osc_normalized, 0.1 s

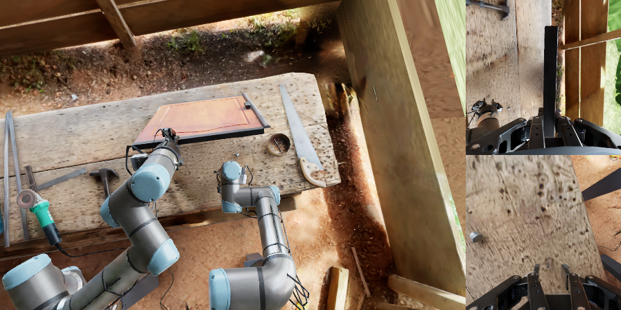R 463 -242 56, 6 16 -99, -93 36 0, 39. L 526 -128 555, 56 -11 -82, 83 -3 56, 20. Camera 227 -255 1457, 24 -4 -97, -18 -98 0

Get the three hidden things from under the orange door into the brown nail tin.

[0.005, 0.007, -0.036, 0.000, 0.000, 0.000, 0.10, 0.000, 0.000, 0.000, 0.000, 0.000, 0.000, 0.99]
